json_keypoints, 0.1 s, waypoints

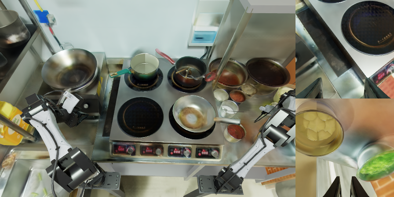R 318 -687 209, -11 -37 -92, 64 -74 22, 13. L 247 370 407, 57 -42 -71, -58 -81 1, 48. Camera -131 45 1083, 57 3 -82, 4 -100 -1
{"right": {"points": [331.6, -642.4, 319.4, 307.8, -674.6, 205.1, 329.1, -699.3, 212.5]}, "left": {"points": [179.1, 419.9, 492.2, 227.5, 342.4, 407.4, 266.9, 397.3, 406.7]}}

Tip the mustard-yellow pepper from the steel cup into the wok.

{"right": {"points": [345.6, -650.7, 271.7, 295.6, -675.9, 161.8, 336.7, -715.2, 166.9]}, "left": {"points": [178.8, 418.8, 492.4, 227.7, 342.4, 407.1, 266.5, 396.7, 406.7]}}
